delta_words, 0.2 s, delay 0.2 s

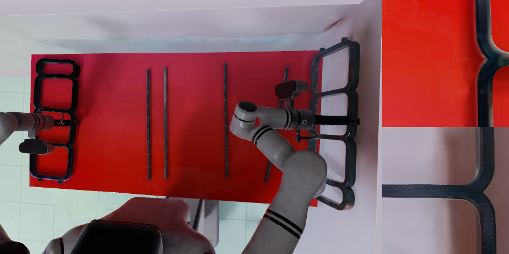R 375 682 18, 96 27 -3, 27 -96 -1, 14. L -588 841 20, 0 100 1, -100 0 7, 30. Camera 858, -12 99 0, 99 12 0

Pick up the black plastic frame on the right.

R right 0 tipaway 0 close 14 L left 3 down 1 near 1 tipaway 0 close 30
